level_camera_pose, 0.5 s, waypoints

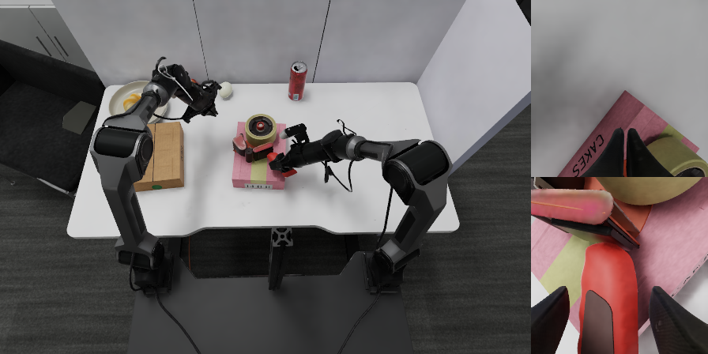R 48 840 482, -61 76 22, 71 41 57, 54. L -156 785 627, 34 91 24, 70 -42 58, 0. Camera 934, 1 89 46, 100 -1 0
R512710370439576522571541557054 L461696407534591524570458558000

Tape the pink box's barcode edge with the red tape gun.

R508713373438575524572542556042 L461696407534591525570458558000
